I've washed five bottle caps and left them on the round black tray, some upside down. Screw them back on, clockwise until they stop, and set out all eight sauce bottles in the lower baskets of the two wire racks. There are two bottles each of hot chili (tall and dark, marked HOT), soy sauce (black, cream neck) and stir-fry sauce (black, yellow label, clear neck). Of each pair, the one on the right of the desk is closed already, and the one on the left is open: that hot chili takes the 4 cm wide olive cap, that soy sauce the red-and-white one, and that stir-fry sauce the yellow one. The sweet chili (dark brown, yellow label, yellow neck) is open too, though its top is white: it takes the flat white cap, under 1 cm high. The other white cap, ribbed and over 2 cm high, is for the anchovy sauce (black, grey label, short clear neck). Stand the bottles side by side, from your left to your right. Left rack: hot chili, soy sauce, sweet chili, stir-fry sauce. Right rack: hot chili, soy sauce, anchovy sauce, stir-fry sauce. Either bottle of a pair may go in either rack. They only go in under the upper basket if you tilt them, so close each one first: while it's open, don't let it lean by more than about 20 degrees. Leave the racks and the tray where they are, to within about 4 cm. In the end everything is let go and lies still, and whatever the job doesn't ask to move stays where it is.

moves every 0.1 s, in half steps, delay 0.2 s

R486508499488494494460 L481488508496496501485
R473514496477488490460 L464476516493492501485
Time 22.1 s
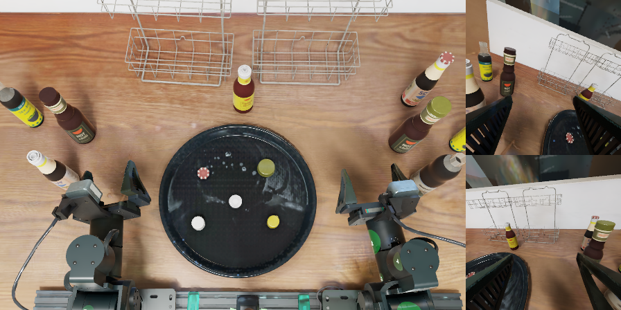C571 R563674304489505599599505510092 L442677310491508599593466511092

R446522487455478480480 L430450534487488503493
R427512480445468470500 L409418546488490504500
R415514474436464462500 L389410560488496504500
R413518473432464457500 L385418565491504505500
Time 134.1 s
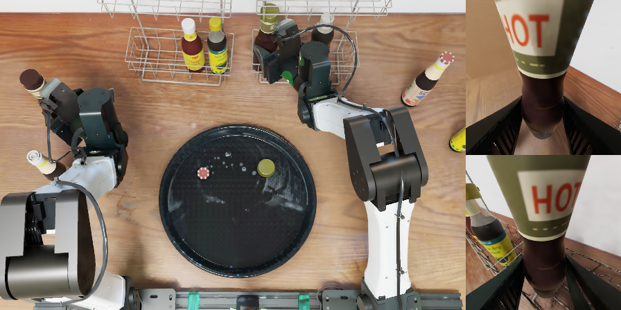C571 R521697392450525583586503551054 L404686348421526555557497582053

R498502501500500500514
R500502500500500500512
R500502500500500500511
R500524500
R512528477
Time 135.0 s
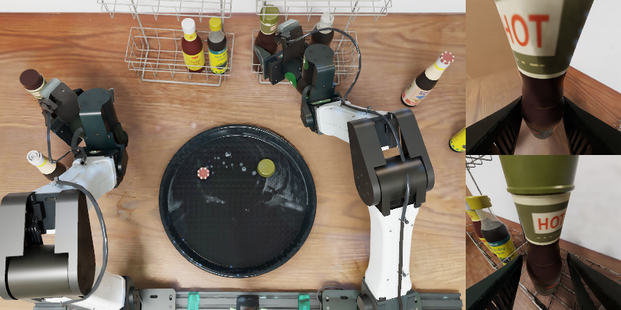C571 R524693387451522585587502550065 L404686348421526555556497582053

R526540402466496484500
R501544381443494471500
R486542362429494460500
R471530343423494452500
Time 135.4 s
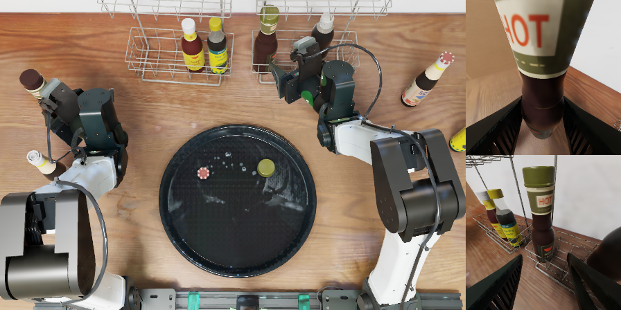C571 R531694371454540580588505548065 L404686348421526555556497582053

R453520334423490447500
R452512349426490444500
R457506362430494446500
R469512392438498450500
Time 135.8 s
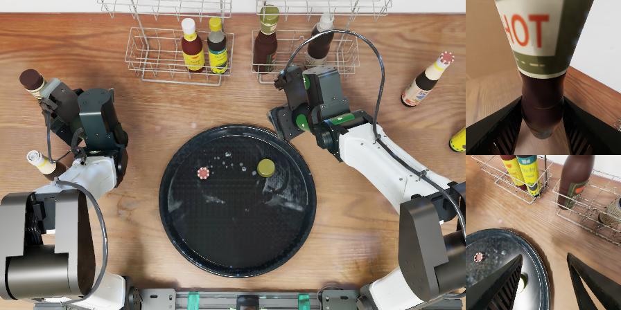C571 R524696337471588537586506551065 L404686348421526555556497582053

R475524415442500454500
R484558446453502461500
R490578462461502467500
R495584478474502477500
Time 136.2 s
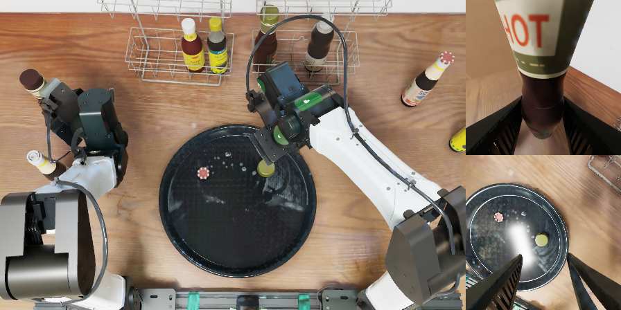C571 R520694324489599512585503552065 L404686348421526555556497582053

R499582486482502484500
R501564486487502487500
R503554482486500489500
R504552476484500487500
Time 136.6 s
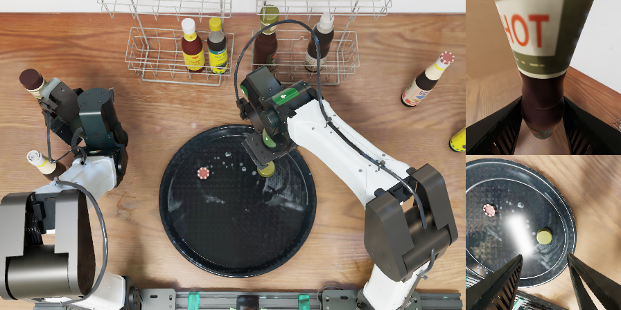C571 R519700324494600507586502551065 L404686348421526555556497582053

R504552476484498487500
R504552476484498487500
R504552476486498489500
R506544479487498490500
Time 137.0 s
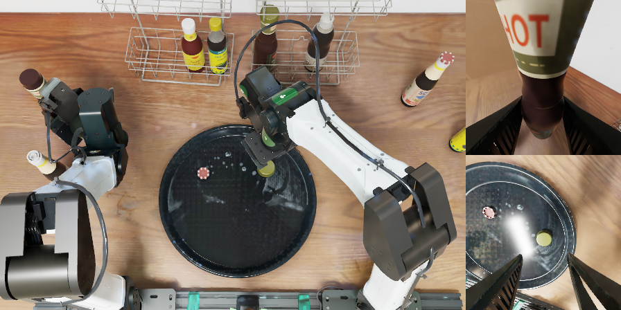C571 R519701324495600507586501551065 L404686348421526555556497582053

R507528484489500493500
R505512491495500497500
R502506496
R502502496
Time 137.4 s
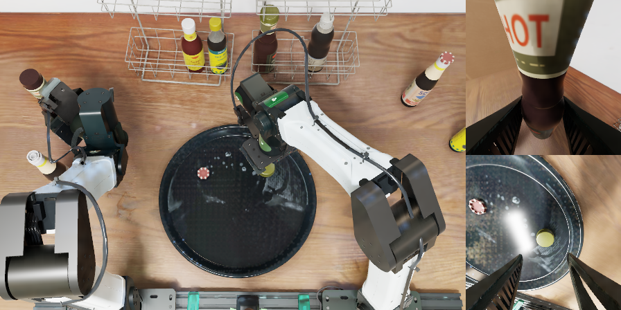C571 R519706322498600502586501551065 L404686348421526555556497582053

hold
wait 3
R500520500
R501538502
R501554502
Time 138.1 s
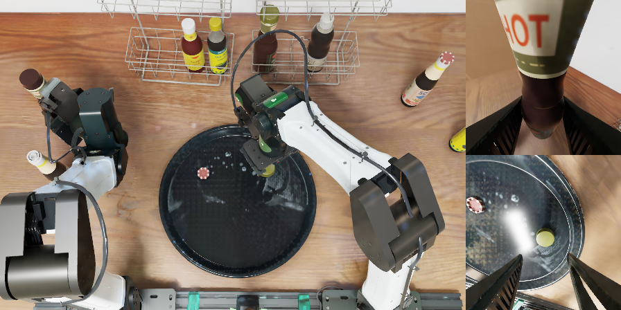C571 R520708322499600501586501551065 L404686348421526555556497582053

R501558502
R501550502
R501542502
R500534503
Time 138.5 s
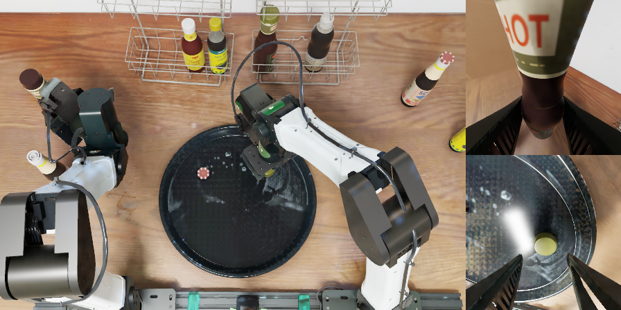C571 R520716321499600500586501551065 L404686348421526555556497582053

R500530503
R500520503
R500510503
R499504506
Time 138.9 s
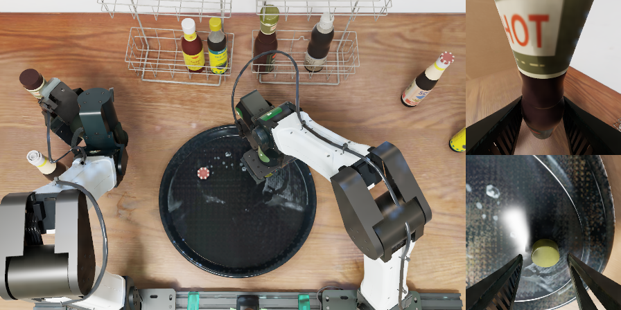C571 R520721321499600500586501551065 L404686348421526555556497582053

R498502507
R498502507
R498502507
R499502506
hold
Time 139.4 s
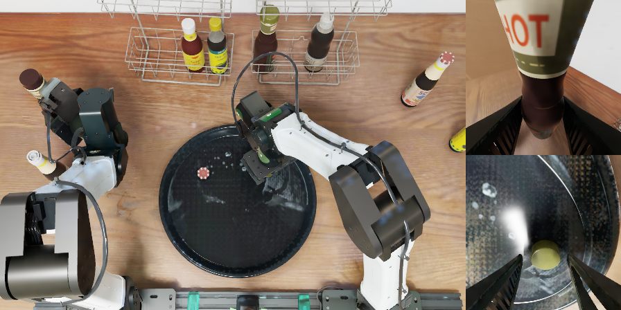C571 R520722321499600500586501551065 L404686348421526555556497582053

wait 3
R497500505
R495500509
R495498509501502502474
R493492511503502500474
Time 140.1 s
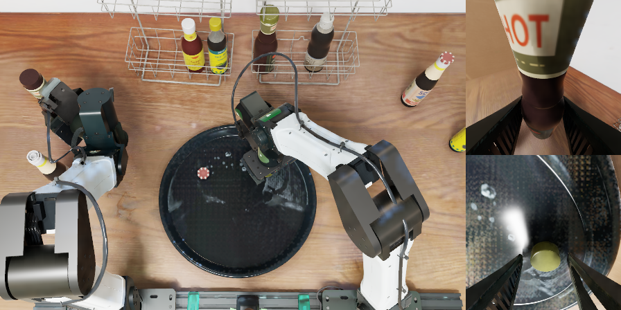C571 R520723321499600499586501551065 L404686348421526555556497582053

R492490512503500503487 L523506500496504501490
R490490510 L547510498494510502490
R492490512 L590502507495520507490
R490490510 L624496510496528508490
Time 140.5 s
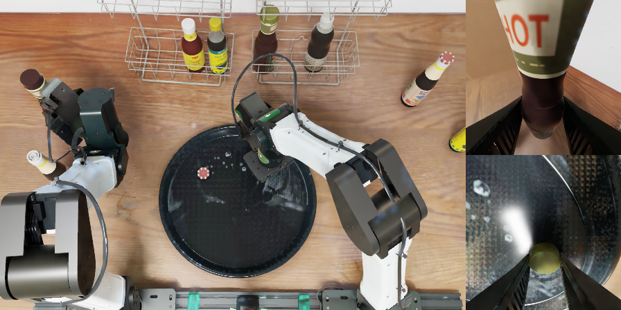C571 R520723321500600499586500551042 L409686349422526557559499581053

R491466508 L645486511498534510490
R496444501 L648476508499534511490
R506418501503492503500 L648478501499532511490
R513394503507484505500 L648480498497532513490
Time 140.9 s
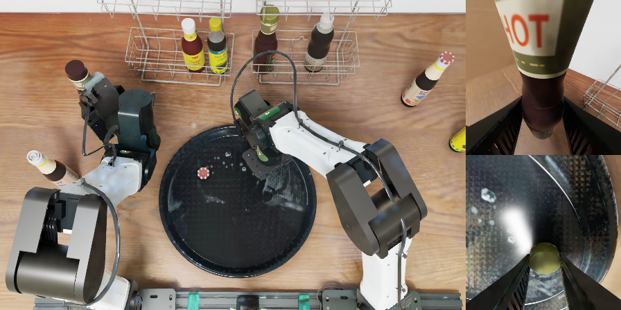C571 R520721322501600499586500551042 L431686353433525570573502568053

R538378503511462507500 L647474497500534510490
R567376497510446510500 L647472497502536509490
R605382484508434507500 L647478491501538507490
R626388468507424505500 L649484487498538507490
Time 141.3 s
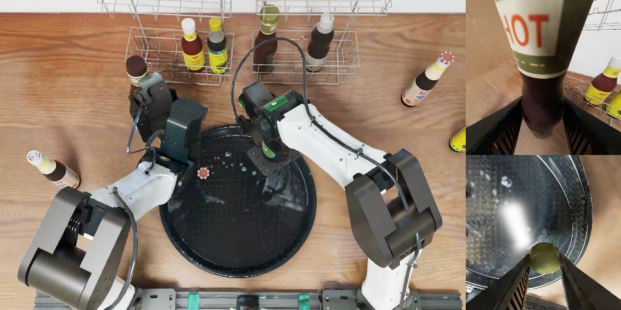C571 R525706320501600498579500561042 L458683353449522583586506551053

R637400453504420502500 L651492480497542505490
R641408445503416500500 L652496475497544505490
R640414443503416500500 L654500468497546505490
R640418441504414499500 L659502464495550504490
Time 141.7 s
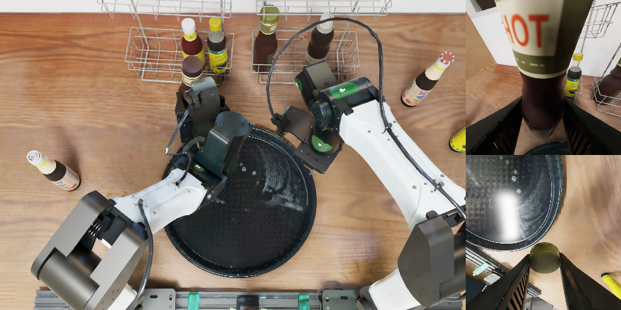C571 R547688315500600500556500583042 L484680350469521593595508530053

R637418440506414498500 L661506457496554501490
R634416443507412497500 L659506451496556501490
R617420454510418497500 L658506444494560499490
R601426462512424496500 L660502440496562498490
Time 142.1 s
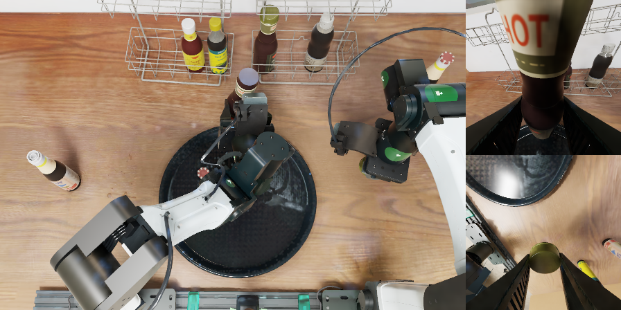C571 R572675305500600499526501597042 L510680343494522597600509504053

R570446469509438495500 L659498430498566494490
R548460477506450495500 L659496423497568493490
R523474484505466496500 L657500411497574493490
R511482488503480497500 L656500404495578491490
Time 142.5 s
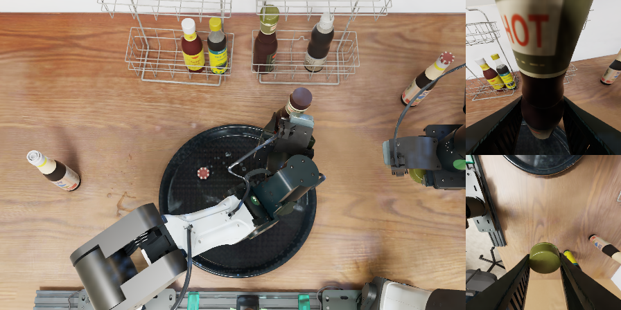C571 R586666300501600503496497600042 L538681331529524593595506469053

R504488489503488497500 L644524391492588493490
R502490490503494500500 L630548381489598496490
R502490490 L603574386488598502490
R502490490 L574598388488596507490
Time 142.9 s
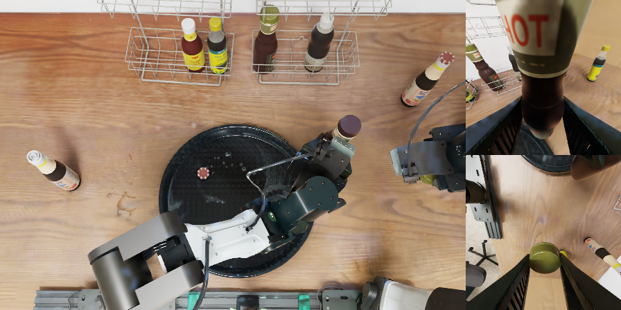C571 R587665300502600503489497599042 L557682318559523577579501439053

R499490493 L544616408489574512490
R499492496 L523618427490556510490
R499496498 L508596452493536508490
L496576470495522504490
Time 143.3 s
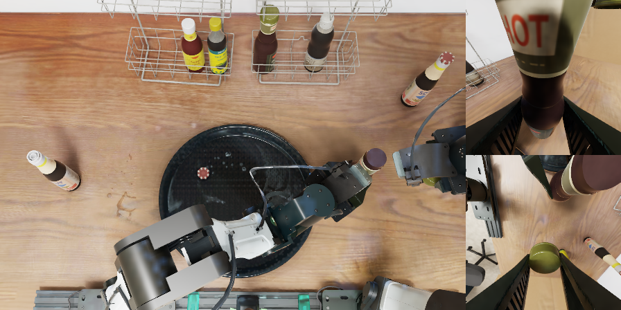C571 R587664299502600504488496599042 L567696306582527551553498415053

L498538481499516498490
L501512489500512497490
L497504490500510497490
L497504490499510498490
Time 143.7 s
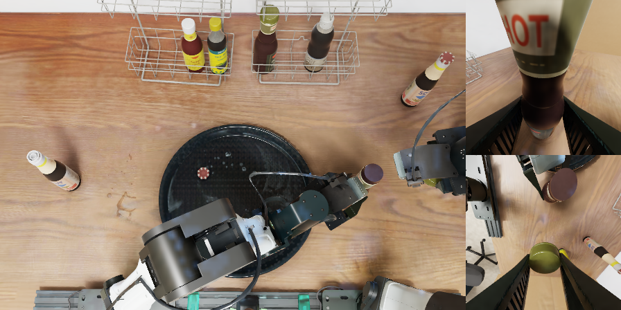C571 R587664299502600505488496599042 L568703304585527546548498412053

L497506490499510498490
L497508490498510501490
L497508490498508501490
L497506490500508500490
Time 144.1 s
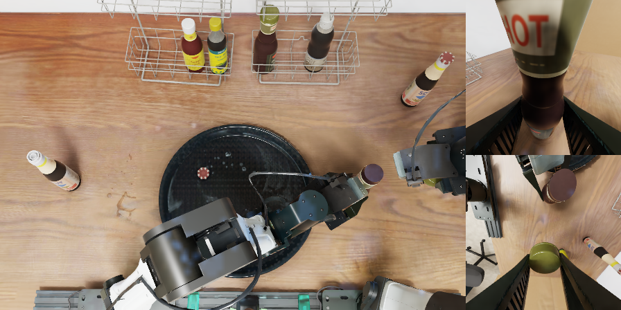C571 R587664299501600505488495599042 L569703304585526546548498412053

L495506491498508501490
L494508492498506501490
L493510495
L496506495
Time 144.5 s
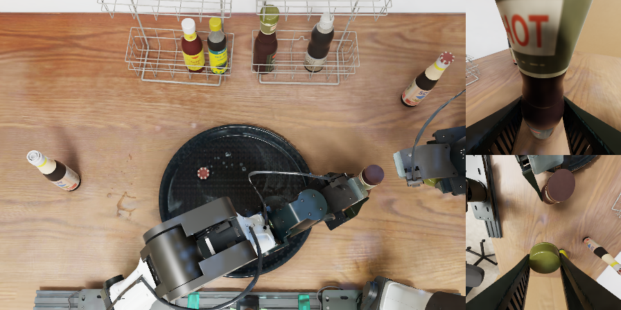C571 R587664299501600505488495599042 L569703303586526543545498411053

L497504497
L496504498
L497504497
L496504498
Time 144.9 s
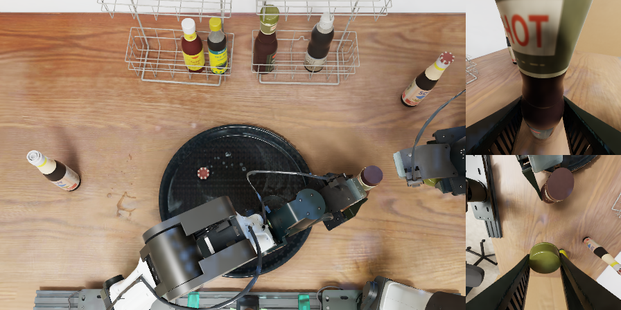C571 R587664299501600505488495599042 L569703303587526542545498410053

L499504498
L497504500
L499504498
L499504498
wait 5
R484500503499492498500
R467502506499484498500 L502502499
R438504512497470500500
R413506517496458498500
R406506517494454499500
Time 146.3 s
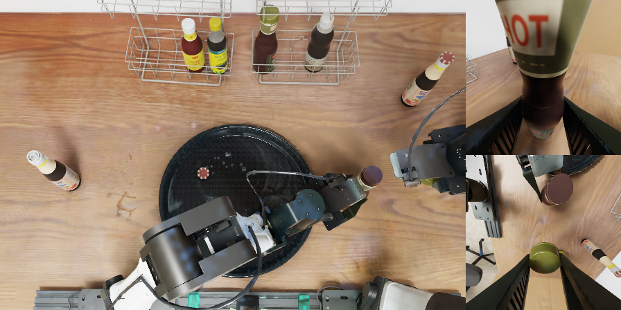C571 R581664300501600505478496597042 L568703303587526542544498410053

R407508516494456499500
R430514515496466498500
R448520512496474498500
R471526508499486498500
